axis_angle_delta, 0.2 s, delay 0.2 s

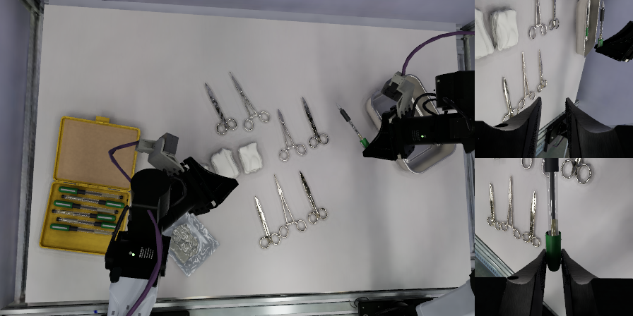R 397 -190 138, 7 58 -81, 46 -74 -49, 14. L 321 135 174, 55 -67 -50, 18 -49 86, 24. Camera 303 199 850, 10 -13 -99, -1 -99 13

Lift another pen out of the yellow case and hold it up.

right position: 0.5 -3.7 0.3; rotation: -0.88 -0.42 -0.23 6.2; gripper: 0.0
left position: -2.3 5.0 -0.7; rotation: 0.48 0.85 0.21 11.1; gripper: 2.6
